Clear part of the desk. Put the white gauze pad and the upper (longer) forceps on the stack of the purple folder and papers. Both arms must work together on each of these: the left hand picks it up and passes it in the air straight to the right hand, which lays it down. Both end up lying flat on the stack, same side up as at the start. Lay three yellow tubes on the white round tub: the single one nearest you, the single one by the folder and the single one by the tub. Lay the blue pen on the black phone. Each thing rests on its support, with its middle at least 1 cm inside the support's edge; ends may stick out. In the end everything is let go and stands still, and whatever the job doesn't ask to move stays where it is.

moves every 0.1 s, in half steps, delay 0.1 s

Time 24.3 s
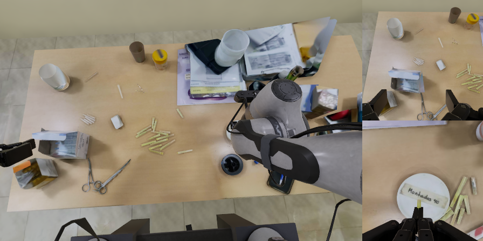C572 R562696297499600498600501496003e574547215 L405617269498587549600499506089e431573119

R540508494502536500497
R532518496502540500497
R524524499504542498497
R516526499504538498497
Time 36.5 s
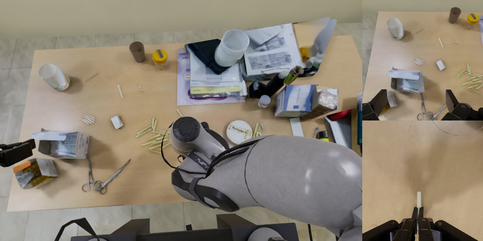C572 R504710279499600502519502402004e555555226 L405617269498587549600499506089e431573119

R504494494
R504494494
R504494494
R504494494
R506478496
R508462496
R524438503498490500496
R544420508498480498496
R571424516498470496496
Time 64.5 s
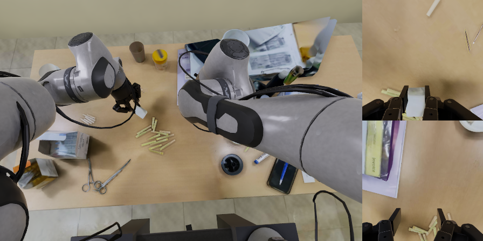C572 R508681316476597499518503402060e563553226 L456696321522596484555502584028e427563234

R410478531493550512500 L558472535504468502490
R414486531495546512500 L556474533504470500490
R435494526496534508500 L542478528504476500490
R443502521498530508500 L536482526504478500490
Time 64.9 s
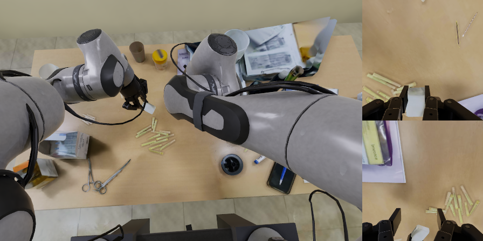C572 R496678320471596503495501400060e560554227 L464693323524596487543501590028e430563234

R451506521498528508500 L529484524504480502490
R453506521498526508500 L527484525504482502490
R459504516498522506500 L525484525504484502490
R467502514498516504500 L521486523504488500490
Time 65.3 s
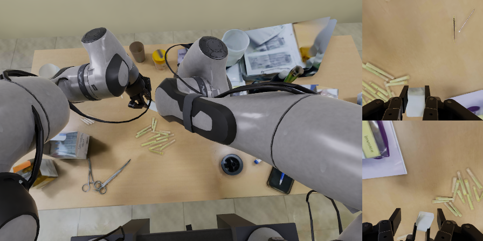C572 R490679322469595507482501402060e558556229 L468692324525596489537502593028e431562233

R473502514500514504500 L517486521504488500490
R475502513500512504500 L515488519504490500490
R477502513500512504500 L515488519504490502490
R477502511500512504500 L515488519504490502490
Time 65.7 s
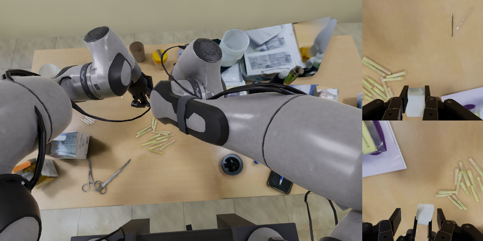C572 R486679323468594509476501403060e556557230 L470691325525596489534502594028e432562233

R477502511500512504500 L515488521504490502490
R480502509498508502500 L513490519504490500490
R486502509498506502500 L507490520504492500490
R492500508 L505492518504494500490
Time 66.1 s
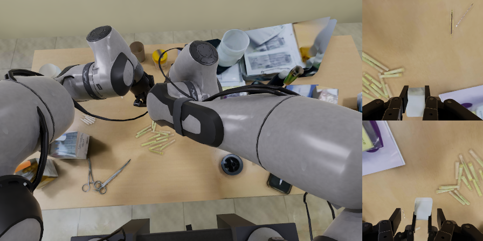C572 R484679323467594510472501404060e556557230 L472690326525596490531502595028e432562233

R496500508 L503492518504494502490
R496500508 L503492516504494502490
R496500506 L503492516504496502490
R496500506 L503492516504496502490
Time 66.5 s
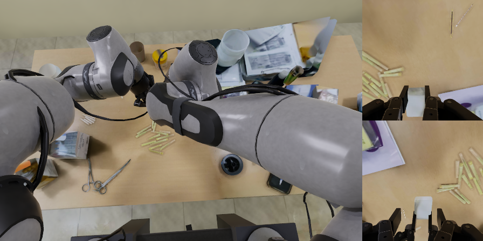C572 R484679323467594511471501404060e555557230 L472690326525596490531502595028e432562233

R496502506 L503492516504496502490
R496502506 L501492516504496502490
R496500506 L501492516504496502490
R494500506 L501492516504496502490
R494500506 L501492516504496502490
R496500506 L501492516504496502490
R496500504 L501494514
R496500504 L501496510
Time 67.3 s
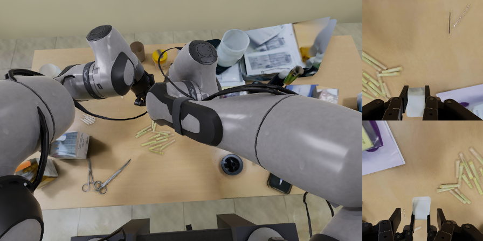C572 R484679323467594511471501404060e555557230 L472689327526596492529501596028e432562233

R496500504 L498500506
R496500504 L496502502
R496500504 L496502502
R496500504 L494502502
R496502504 L494502502
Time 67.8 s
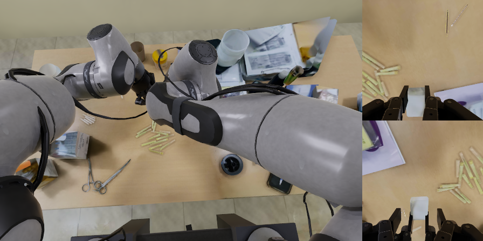C572 R483679324467594511471500404060e555557231 L473689328526596492529500596028e432562233

L494502502
L496502502
L496502502
L496502502
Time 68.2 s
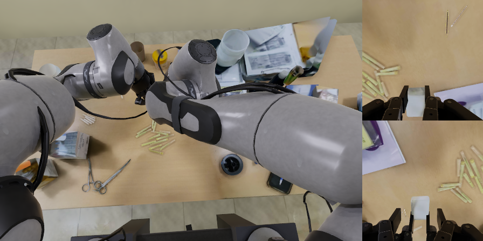C572 R483679324467594511471500404060e555558231 L472689328526596492529500596028e432562233

L496502502
L496502502
R498510500
R494522500
R490530503
R488534507
R488532509
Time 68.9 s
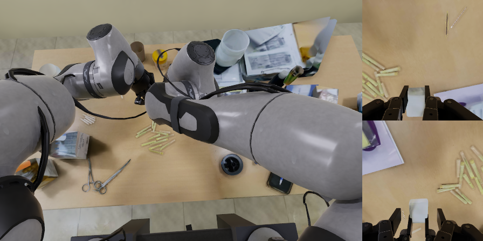C572 R482683324467594510471499404060e554559233 L472689328525597492529500596028e433562233

R488526509
R490520509
R490518509
R492514506
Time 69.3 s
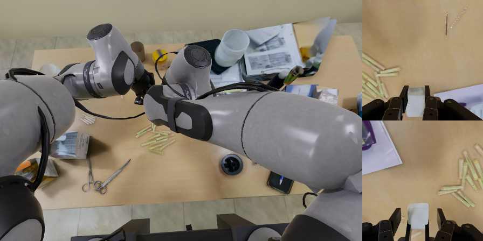C572 R481686324467594509471499404060e553561235 L472689328525597492529500596028e433562233

R492514506
R494514506
R494508506
R496504504
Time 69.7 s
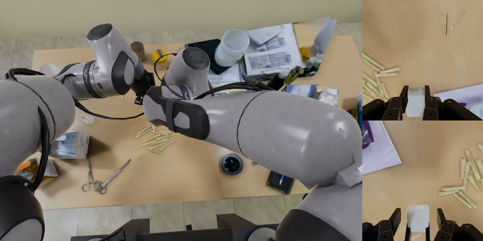C572 R480688325467594509470499404060e552562236 L472689328525597492529500596028e433562233

R496502504
R498500504
hold
hold
R500500502502500500460
